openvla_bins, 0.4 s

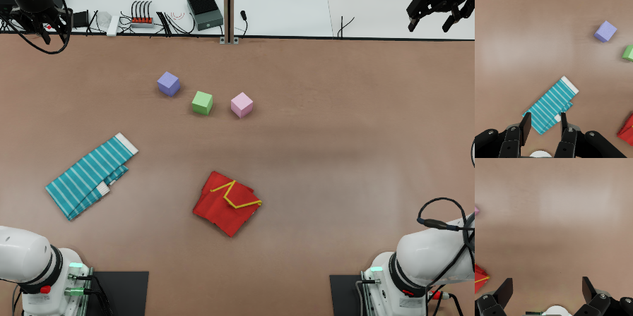R 489 -329 886, -6 51 86, 100 -1 7, 89. L -467 -306 885, -7 44 90, 100 2 7, 42. Camera 1145, 2 -44 -90

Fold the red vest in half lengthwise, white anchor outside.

128 128 128 128 128 128 255 190 179 145 128 117 100 121
